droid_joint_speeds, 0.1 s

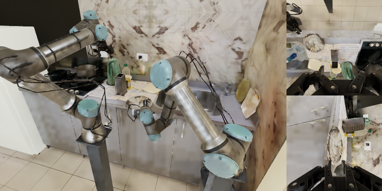R joints 152 -43 122 -228 -131 112, 323 138 64, 88 27 -39, 37 11 92, 35. L joints 73 -125 113 -103 -81 -15, 376 452 412, 44 2 -90, -1 100 2, 87. Camera -630 -124 705, 84 25 -48, 28 -96 0

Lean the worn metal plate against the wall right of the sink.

[0.04, 0.16, -0.15, -0.11, -0.02, -0.08, 0.60, 0.00, 0.00, 0.00, 0.00, 0.00, 0.00, 0.01]
